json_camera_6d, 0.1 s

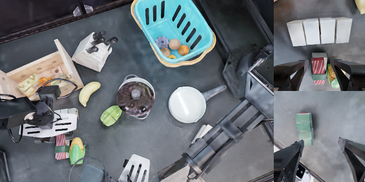R -31 242 557, -23 23 95, 35 -89 30, 64. L -229 144 664, 5 44 89, 99 -10 -1, 50. Camera 704, 1 -27 -96
{"right": {"position": [-0.031, 0.242, 0.557], "rotation": [-0.909, -0.398, -0.125, 0.348, -0.888, 0.302], "gripper": 0.064}, "left": {"position": [-0.229, 0.144, 0.664], "rotation": [-0.086, -0.890, 0.447, 0.995, -0.101, -0.009], "gripper": 0.050}}

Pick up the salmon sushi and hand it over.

{"right": {"position": [-0.040, 0.162, 0.541], "rotation": [-0.808, -0.589, 0.035, 0.568, -0.761, 0.312], "gripper": 0.064}, "left": {"position": [-0.230, 0.147, 0.665], "rotation": [-0.077, -0.892, 0.446, 0.996, -0.093, -0.013], "gripper": 0.008}}
